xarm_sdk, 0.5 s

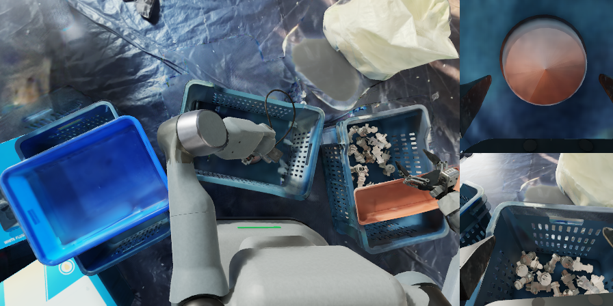R 303 -455 384, 76 31 -56, 38 -93 0, 101. L 322 -6 66, -8 -11 -99, -81 58 0, 101. Camera 297 218 1253, 1 -11 -99, 0 -99 11
right.set_servo_cartesian([302.5, -455.4, 384.3, -179.6, -55.7, 21.7])
right.set_gripper_position(850)
left.set_servo_cartesian([321.6, -5.7, 66.5, 179.9, -8.0, -125.7])
left.set_gripper_position(850)

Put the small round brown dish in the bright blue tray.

left.set_servo_cartesian([320.1, -8.4, 47.9, 180.1, -8.0, -125.9])
